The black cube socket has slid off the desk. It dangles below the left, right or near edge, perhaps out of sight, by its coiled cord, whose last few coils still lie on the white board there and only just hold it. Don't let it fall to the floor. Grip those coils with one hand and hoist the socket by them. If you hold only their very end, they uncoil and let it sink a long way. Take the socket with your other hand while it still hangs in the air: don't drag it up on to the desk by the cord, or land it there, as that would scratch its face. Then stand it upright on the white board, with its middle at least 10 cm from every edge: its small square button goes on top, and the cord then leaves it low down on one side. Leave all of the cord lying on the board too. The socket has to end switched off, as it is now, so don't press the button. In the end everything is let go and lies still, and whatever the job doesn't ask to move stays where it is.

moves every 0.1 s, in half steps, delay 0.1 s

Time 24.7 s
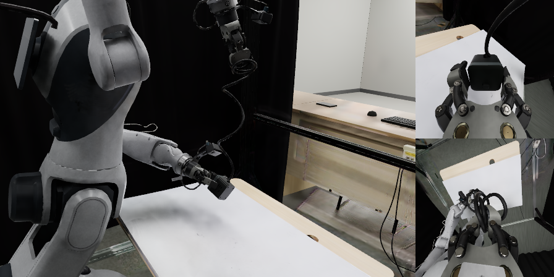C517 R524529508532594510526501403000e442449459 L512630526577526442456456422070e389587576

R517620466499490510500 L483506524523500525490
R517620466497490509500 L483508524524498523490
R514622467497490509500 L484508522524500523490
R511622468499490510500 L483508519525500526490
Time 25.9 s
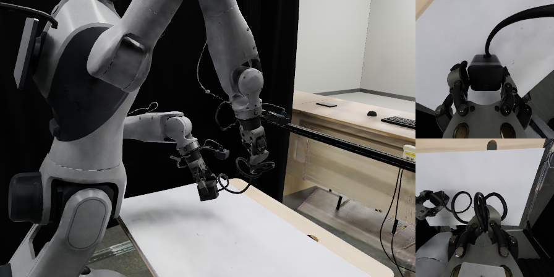C517 R536599493522597512549500413000e494467462 L500641542542587475476485404070e398586578

R493626483497490508500 L492522512518500521490
R491626484497490508500 L495522509517500519490
R486626486497490508500 L497528508515500516490
R485624488496490505500 L497532501514500515490
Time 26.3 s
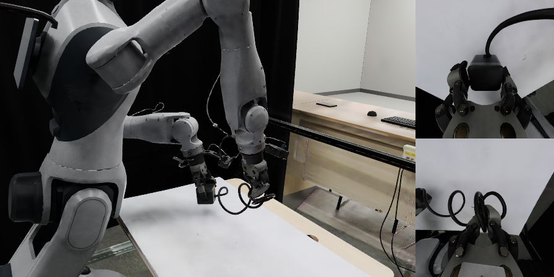C517 R537623490518598512556500417000e509485466 L498647544529595488478494403070e405585576

R484614490496492505500 L498534499511500512490
R484604492497492508500 L499534497507500509490
R486586493498494506500 L500530500504500506490e520492505
R487572493499494504500 L500522500e513494511
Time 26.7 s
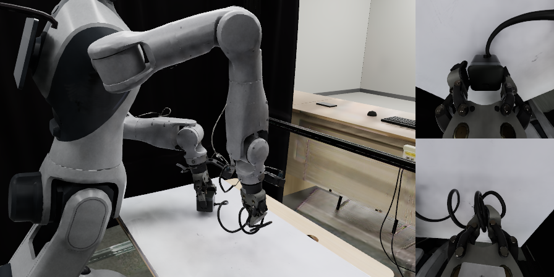C517 R536644489515598511562500421000e516503470 L498654544522597494478499402070e410583574

R489550496 L501512504
R491536497 L497508503
R494520500
R494510500
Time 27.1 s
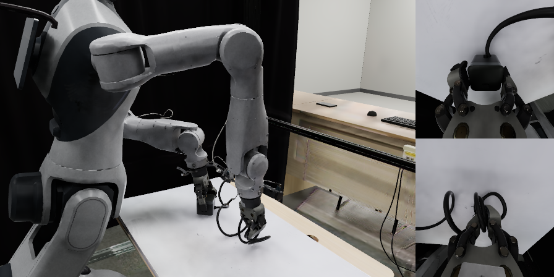C517 R535653488513598511563500423000e518512471 L498656544522597495478500402070e412583575

R496504501
R496502501
R496502501
R496502501
R496502501
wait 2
R498500499500498500540 L502498501500500500521
